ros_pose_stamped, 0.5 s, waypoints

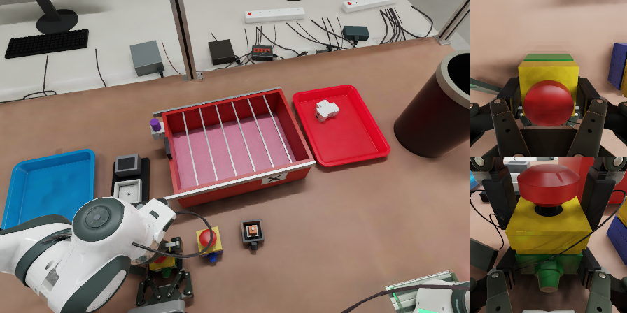R 273 168 16, 94 -3 -34, -3 -100 0, 63. L 282 168 62, 0 0 -100, -3 -100 0, 63. Camera 143 -7 790, 47 -10 -88, -22 -98 -1
right_pose: {position: {x: 0.2733, y: 0.1684, z: 0.0162}, orientation: {x: 0.819, y: -0.011, z: 0.573, w: 0.008}}
right_gripper: {position: 0.0632}
left_pose: {position: {x: 0.2822, y: 0.1683, z: 0.0616}, orientation: {x: -1.000, y: 0.016, z: 0.001, w: 0.001}}
left_gripper: {position: 0.0630}

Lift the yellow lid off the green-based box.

right_pose: {position: {x: 0.2740, y: 0.1679, z: 0.0163}, orientation: {x: 0.820, y: -0.013, z: 0.572, w: 0.009}}
right_gripper: {position: 0.0230}
left_pose: {position: {x: 0.2840, y: 0.1682, z: 0.0757}, orientation: {x: -1.000, y: 0.016, z: 0.001, w: 0.002}}
left_gripper: {position: 0.0227}
